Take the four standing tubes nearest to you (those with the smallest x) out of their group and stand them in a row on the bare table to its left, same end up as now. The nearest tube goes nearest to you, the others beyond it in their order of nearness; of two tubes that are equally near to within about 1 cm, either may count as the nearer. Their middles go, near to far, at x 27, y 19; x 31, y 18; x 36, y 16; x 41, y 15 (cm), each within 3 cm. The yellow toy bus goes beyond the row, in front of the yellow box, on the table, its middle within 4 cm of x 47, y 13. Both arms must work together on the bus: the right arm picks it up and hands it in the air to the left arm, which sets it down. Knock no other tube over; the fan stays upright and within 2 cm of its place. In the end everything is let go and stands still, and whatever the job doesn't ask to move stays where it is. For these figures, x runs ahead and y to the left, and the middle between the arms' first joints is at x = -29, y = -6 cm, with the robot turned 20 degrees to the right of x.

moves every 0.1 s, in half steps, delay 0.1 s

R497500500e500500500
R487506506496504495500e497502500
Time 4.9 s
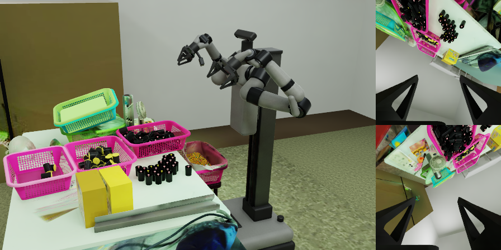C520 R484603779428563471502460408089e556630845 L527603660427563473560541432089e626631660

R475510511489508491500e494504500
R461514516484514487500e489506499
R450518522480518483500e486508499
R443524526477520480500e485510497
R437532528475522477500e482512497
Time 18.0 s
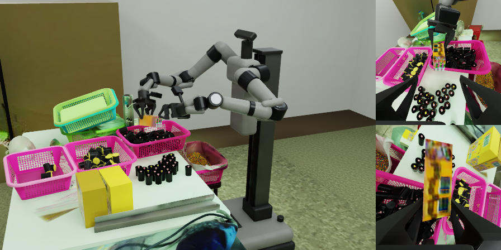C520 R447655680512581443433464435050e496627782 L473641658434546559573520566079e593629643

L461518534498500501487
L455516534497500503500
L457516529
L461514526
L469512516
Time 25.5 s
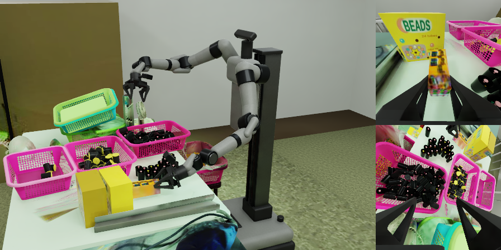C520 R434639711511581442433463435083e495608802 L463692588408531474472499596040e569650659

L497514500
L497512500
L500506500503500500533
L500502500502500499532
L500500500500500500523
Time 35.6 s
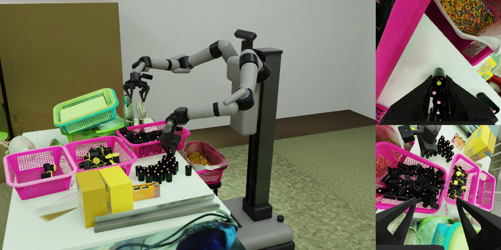C520 R434639711511581442433463435083e495608802 L478694670506598517591501458028e560617648

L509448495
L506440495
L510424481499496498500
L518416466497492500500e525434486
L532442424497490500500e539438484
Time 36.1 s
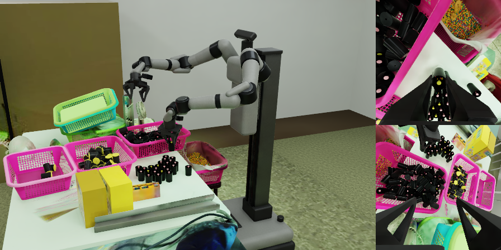C520 R434639711511581442433463435083e495608802 L480678668507598517592501460024e564609646

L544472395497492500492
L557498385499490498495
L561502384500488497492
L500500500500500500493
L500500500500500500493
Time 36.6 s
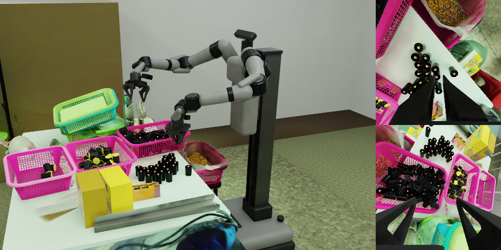C520 R434639711511581442433463435083e495608802 L489674646506599514595499467011e572600643

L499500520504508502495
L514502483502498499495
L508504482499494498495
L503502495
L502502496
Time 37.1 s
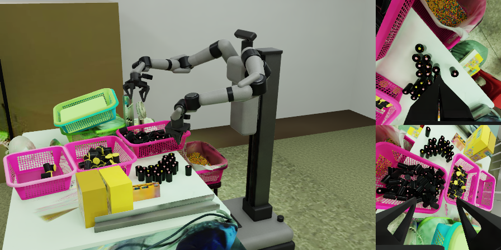C520 R434639711511581442433463435083e495608802 L488673649506599516593500463000e572600643

L505502496
L496496514502500499506
L488490535503500497500
L474488570506504495540
L461488602507510496540
L461508605507510496537
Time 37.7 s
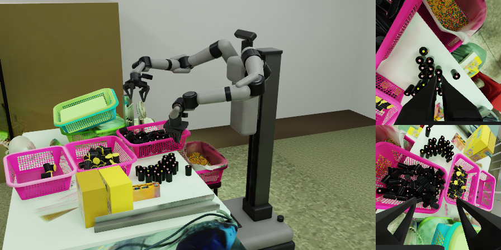C520 R434639711511581442433463435083e495608802 L484672658508598518593499464030e569602644

L469528590507508496517
L485546550505504496506e466518516
L497562521e476518512
L500554500
L496538501
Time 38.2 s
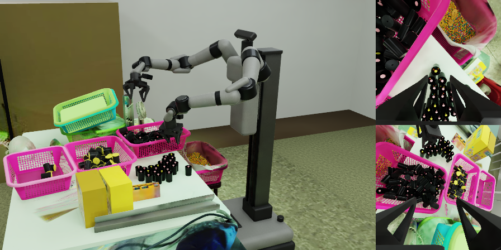C520 R434639711511581442433463435083e495608802 L481683669511597521593497463046e562607647

L495530510
L498528507
L500520506
L500514506
L497508505
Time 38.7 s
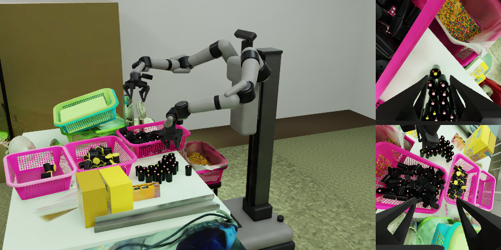C520 R434639711511581442433463435083e495608802 L481688669511597521592498462046e561610648

L498506504
L500504506
L500502506
L497500505
L498500504
L498500504
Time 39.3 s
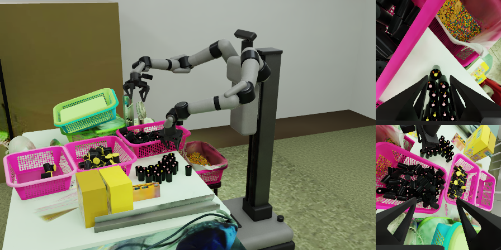C520 R434639711511581442433463435083e495608802 L481689670511597521592498461046e560610648

hold
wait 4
L497512508501504502500
L495524515501508504500
L497534515503506503500
L499534508
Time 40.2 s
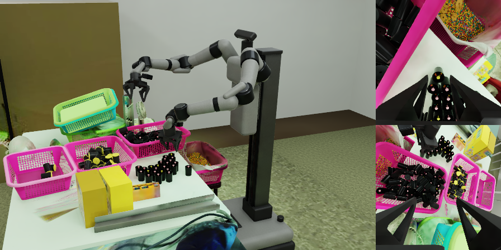C520 R434639711511581442433463435083e495608802 L480692672509597521591501458046e559612649

L502530499
L500524500
L498518501
L500516503
L497514497
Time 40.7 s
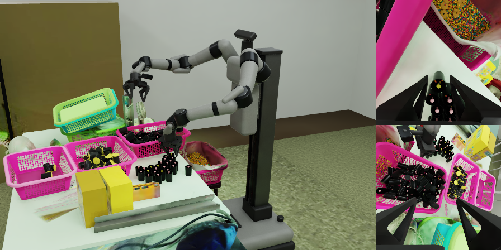C520 R434639711511581442433463435083e495608802 L480698672510597522591500458046e558616650

L496510493
L492506488
L492502488
L496500493
hold
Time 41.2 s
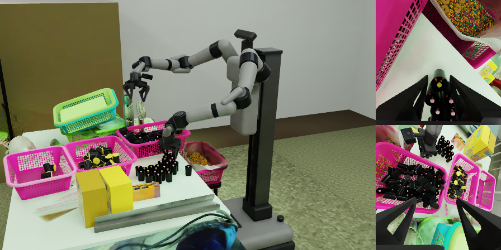C520 R434639711511581442433463435083e495608802 L478700669509597522591501458046e557617650

L501500502500500500495
L502500499499500498495
L502500499499500498492
L500500500500500500492
L501500502500500500492
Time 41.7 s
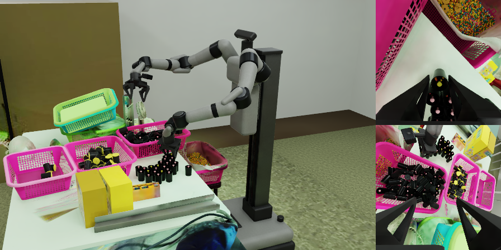C520 R434639711511581442433463435083e495608802 L478700669509597522591501458035e557617650

L500500500500500500492
L502500499500500500492
L502500499500500500492
L502500499500500500495
L500500500500500500495
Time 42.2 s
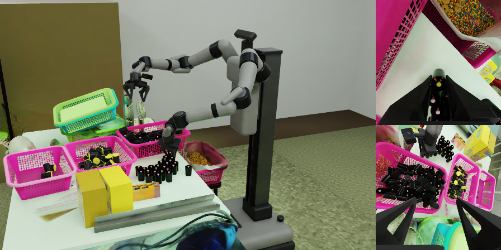C520 R434639711511581442433463435083e495608802 L478700669509597522591501458029e557617650

L500500500500500500506
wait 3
L504488502
L508476503
L508462501
L506454495
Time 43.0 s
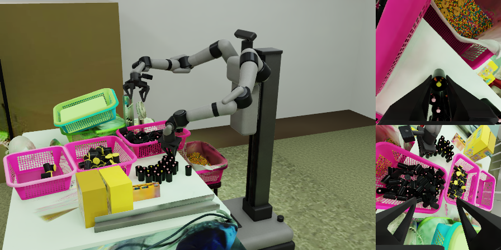C520 R434639711511581442433463435083e495608802 L480696671509597523590501457029e558615649

L502440493
L502434496
L507422481499494498500
L512414465499488498500
L528440425497486500500
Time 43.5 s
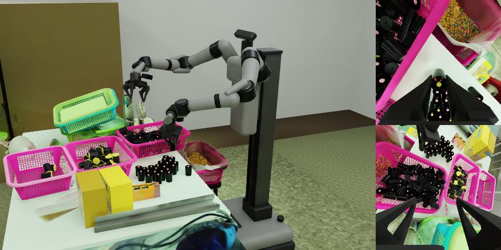C520 R434639711511581442433463435083e495608802 L481680669509597523592501460029e563607646

L541472398497488500500
L554494385499488498500
L557500385500486497500
L555496389500486500500
L552494392500486500500
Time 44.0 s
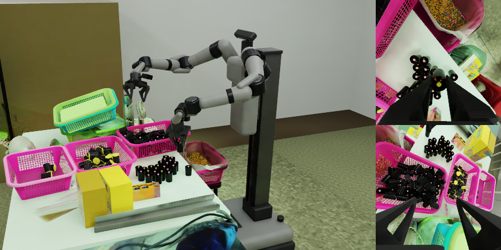C520 R434639711511581442433463435083e495608802 L492676644508597522595500468029e572601643

L553496390500486500500
L555500392500486500500
L559500394500486500500
L561500397502488499500
L546514418502488499500
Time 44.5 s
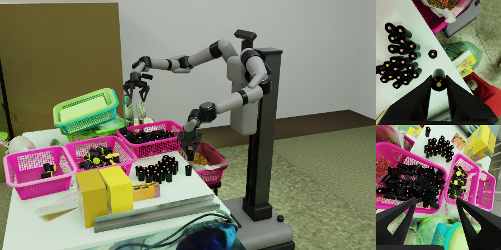C520 R434639711511581442433463435083e495608802 L505675618504597523597501478029e576601642

L527530440502488499500
L507544478
L498548501
L497538508
L495528504
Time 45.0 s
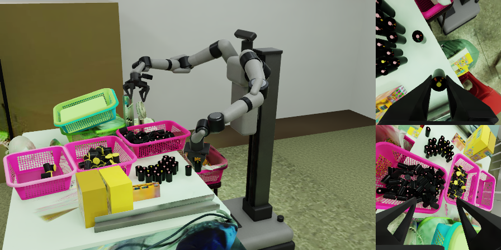C520 R434639711511581442433463435083e495608802 L509683610505597523598499483029e573606642

L496518498
L496514498e485500505
L496508501e490496504
L496500501
L490494501
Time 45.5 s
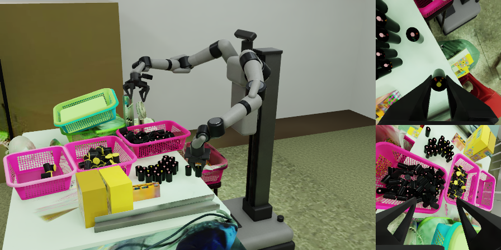C520 R434639711511581442433463435083e495608802 L510687610505597524599499483029e572608642

L492494499
L493494501
L493494501
L494496500
hold
hold
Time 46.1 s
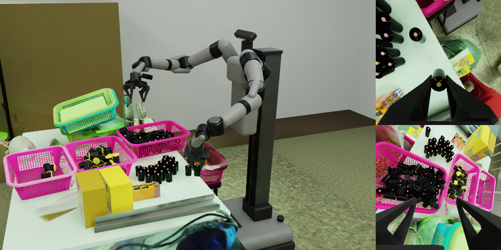C520 R434639711511581442433463435083e495608802 L509687610504597524599500483029e571608642

hold
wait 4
L502516499
L500532497
L500540500
L502542506
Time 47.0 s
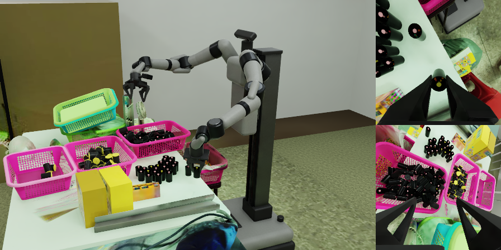C520 R434639711511581442433463435083e495608802 L509690609504597523599500483029e570610643

L500532506
L500526503
L501522502
L501522504
L501518504
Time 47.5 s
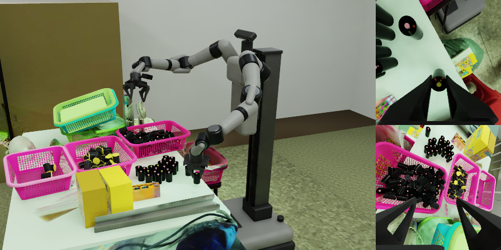C520 R434639711511581442433463435083e495608802 L508696609504597523599500483029e567614644

L503516503
L501510502500500500529
L503506500500500500529
L501504502500500500520
L501504502
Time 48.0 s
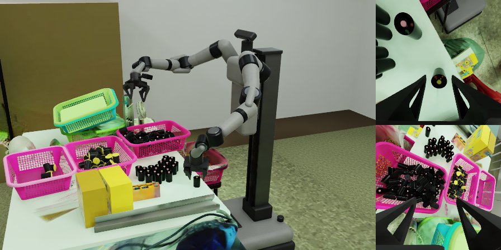C520 R434639711511581442433463435083e495608802 L508698609503597524599501483056e566615644

L503504500
L503504500
hold
hold
hold
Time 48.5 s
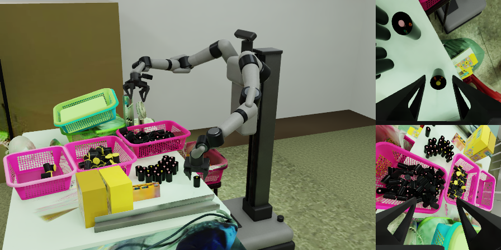C520 R434639711511581442433463435083e495608802 L509698609504597524599500483056e567614644

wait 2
L500478500
L500458500
L503432497
L508414491
L500416516489512502500
L487424540481524506500
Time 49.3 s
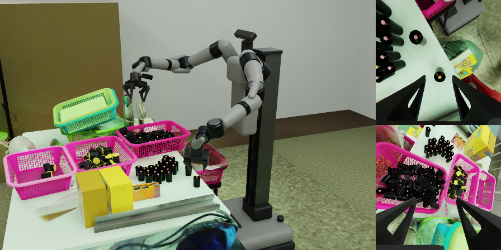C520 R434639711511581442433463435083e495608802 L509685612505597522598500480056e573606642

L464444571476536512500
L455460576471540512500
L456474580471542512500
L454476585474542512500
L454476585475540517495
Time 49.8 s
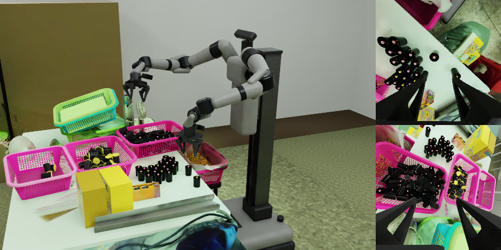C520 R434639711511581442433463435083e495608802 L498676633498600499584502446056e579595642

L453478583476540518495
L454484585477542520500e499510498
L451488587479542521500e495520497
L455500592483540520500
L460510585484538519500
